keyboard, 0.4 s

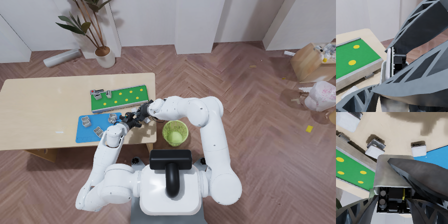R -195 1036 540, -62 71 33, -44 4 -90, 37. L -201 1076 533, 38 50 78, 90 -1 -43, 30. Camera 1227, -1 89 46, 100 1 0

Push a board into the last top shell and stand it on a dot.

R> w1 x7 L> x7
